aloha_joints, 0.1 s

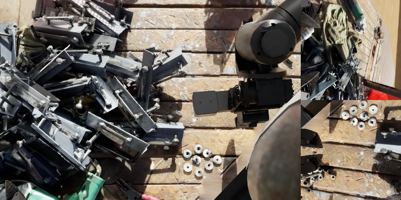R joints -34 -31 89 -108 -102 56 -68, 118 -56 45, -1 0 -100, 78 -63 -1, 12. L joints 15 10 42 -110 -13 29 -68, 375 445 199, 74 -32 -59, -39 -92 2, 92. Camera 152 207 1018, 14 -14 -98, -70 -71 0
[0.267, 0.168, 0.725, -1.912, -0.235, 0.501, -1.191, 1.00, -0.592, -0.534, 1.552, -1.887, -1.784, 0.984, -1.189, 0.14]

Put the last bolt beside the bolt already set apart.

[0.267, 0.168, 0.725, -1.912, -0.235, 0.501, -1.191, 1.00, -0.639, -0.722, 1.550, -2.015, -1.701, 1.044, -1.052, 0.13]
